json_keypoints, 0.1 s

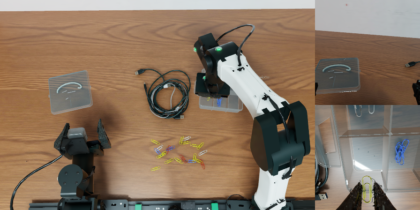R 367 -111 78, -1 -1 -100, -13 -99 1, 7. L 240 270 166, 99 11 -13, 12 -99 2, 86. Camera 41 30 897, 34 3 -94, 1 -100 -3
{"right": {"points": [368.6, -109.5, 198.4, 368.7, -97.5, 78.2, 365.1, -124.3, 78.6]}, "left": {"points": [121.5, 256.4, 181.8, 245.8, 217.2, 167.5, 233.6, 322.3, 165.0]}}

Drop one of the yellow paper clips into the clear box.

{"right": {"points": [369.0, -109.3, 179.3, 365.0, -102.1, 59.2, 362.4, -121.9, 59.8]}, "left": {"points": [121.4, 256.4, 182.0, 245.8, 217.1, 167.7, 233.6, 322.3, 165.2]}}
